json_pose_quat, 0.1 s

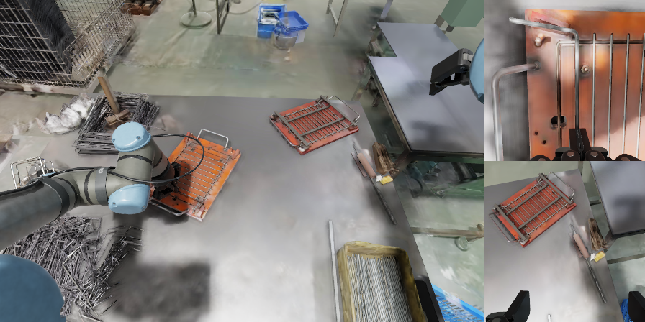R 544 -421 485, 47 -9 -88, -19 -98 0, 88. L 555 198 63, 16 -6 -99, 92 -35 17, 3. Camera 159 -50 768, 60 4 -80, 6 -100 0
{"right": {"position": [0.544, -0.421, 0.485], "rotation": [0.022, 0.965, -0.091, 0.245], "gripper": 0.088}, "left": {"position": [0.555, 0.198, 0.063], "rotation": [0.069, 0.821, 0.565, 0.049], "gripper": 0.003}}

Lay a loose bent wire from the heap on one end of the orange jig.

{"right": {"position": [0.543, -0.421, 0.485], "rotation": [0.022, 0.965, -0.091, 0.246]}, "left": {"position": [0.555, 0.197, 0.043], "gripper": 0.000}}
